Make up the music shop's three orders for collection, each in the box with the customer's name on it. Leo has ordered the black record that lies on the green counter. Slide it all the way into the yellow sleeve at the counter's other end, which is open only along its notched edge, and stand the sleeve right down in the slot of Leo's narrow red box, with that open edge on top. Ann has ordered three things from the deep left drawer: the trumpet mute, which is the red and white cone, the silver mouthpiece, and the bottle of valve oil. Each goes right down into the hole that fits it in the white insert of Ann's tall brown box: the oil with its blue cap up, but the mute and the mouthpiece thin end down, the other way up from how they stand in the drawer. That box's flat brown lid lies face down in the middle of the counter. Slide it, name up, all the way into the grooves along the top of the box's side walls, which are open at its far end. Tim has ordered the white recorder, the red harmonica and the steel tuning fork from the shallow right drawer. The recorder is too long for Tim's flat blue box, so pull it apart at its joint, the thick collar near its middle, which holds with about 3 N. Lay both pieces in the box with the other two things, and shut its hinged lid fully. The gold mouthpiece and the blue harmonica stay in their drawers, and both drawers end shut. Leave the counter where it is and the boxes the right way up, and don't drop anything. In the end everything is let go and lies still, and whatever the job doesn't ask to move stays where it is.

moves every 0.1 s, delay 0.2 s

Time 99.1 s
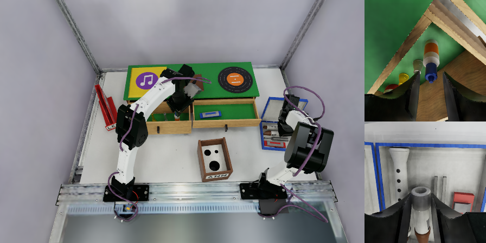C560 R627733367553584510494515401028 L490711384514598512566500425034

L500503500
L500503500
hold
hold
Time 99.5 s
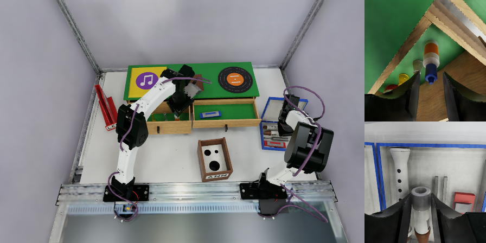C560 R627733367553584510494516401028 L490711384513599511566500425034

hold
hold
R500499499500500500514 L500499500500500500467
R499499498500500500507 L500499500500500500467
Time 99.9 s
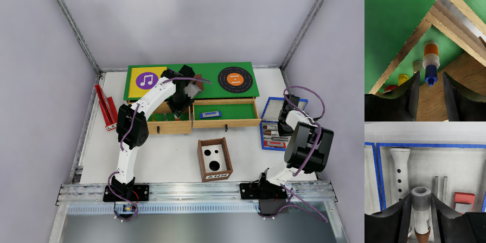C560 R627733367553584510494516401028 L490712384513599511566500425034

R499499498500500500506 L495499492497500502479
R500499498 L490499485494500505485
R497486493504499499500 L491482488495500504485
R495474488507497497500 L494466491497500503485
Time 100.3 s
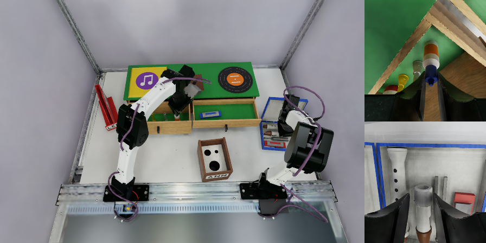C560 R627733367553584510494516401034 L490712384513599511566500425017

R491460488507491497500 L497443496504500498490
R486457488504485498500 L500429500510500493490
R483464494496478500529 L498425490513502491490
R480470501490473501529 L498421480515503490490
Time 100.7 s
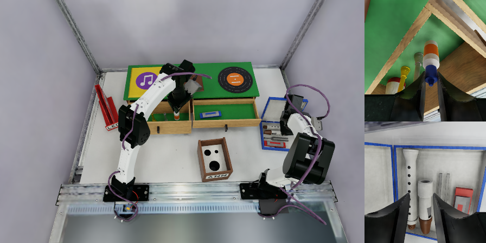C560 R626720367557579522498529404034 L490701385514598513566500425017

R482472507489472502521 L505434468513507492490
R485473508490474502500 L515441462512510492490
R487478505490476502500 L525451460511513493490
R489489500490481502500 L520467470508510495490
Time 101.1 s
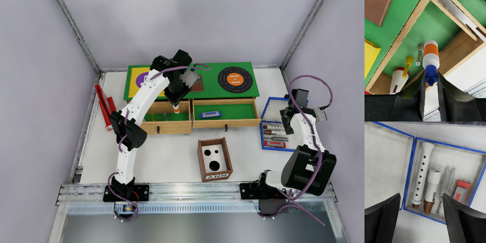C560 R623709370552579531519525405062 L491684380522595522563503423017

R490490502490482502500 L519474472506509496490
R491489503490481502500 L518476472506508496490
R491483506491479502500 L523473465507510495490
R492486505493482501500 L519473469507509495490
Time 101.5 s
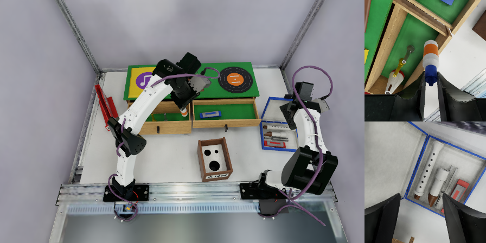C560 R622703372548581534532520407062 L499680371526594522554504416017

R492487504492482502500 L519475468506509495490
R493488504491482502500 L518479469505508495490
R493484507491480502500 L522483464504510496490
R494487505493483502500 L518483469504508496490
